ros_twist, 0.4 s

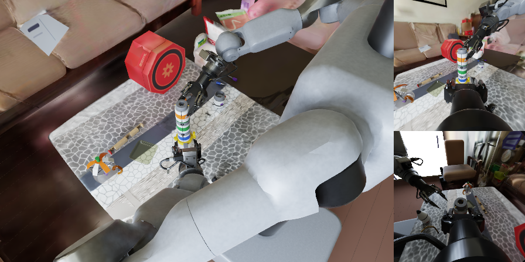R 459 -14 232, 14 75 -64, 98 -20 -2, 56. L 382 63 193, 63 -62 -47, -70 -71 -1, 57. Camera 28 449 992, 36 -46 -82, -79 -62 0

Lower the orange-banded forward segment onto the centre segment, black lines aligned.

right_twist: {linear: {x: 0.000, y: 0.000, z: -0.002}, angular: {x: 0.00, y: 0.00, z: 0.00}}
right_gripper: {position: 0.021}
left_twist: {linear: {x: 0.000, y: 0.000, z: 0.000}, angular: {x: 0.00, y: 0.00, z: 0.00}}
left_gripper: {position: 0.057}
